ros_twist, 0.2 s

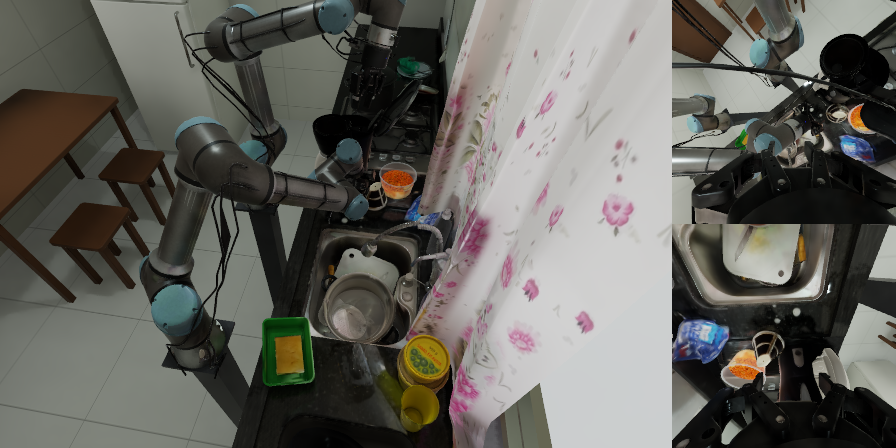R 377 360 203, 2 55 -83, -100 5 1, 88. L 390 298 548, -20 -29 -94, 55 76 -35, 53. Camera 470 -701 1150, -10 65 -75, 99 15 0

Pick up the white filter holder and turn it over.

right_twist: {linear: {x: 0.143, y: 0.098, z: -0.116}, angular: {x: -0.35, y: 0.01, z: -0.07}}
right_gripper: {position: 0.088}
left_twist: {linear: {x: 0.000, y: 0.000, z: 0.000}, angular: {x: 0.00, y: 0.00, z: 0.00}}
left_gripper: {position: 0.052}
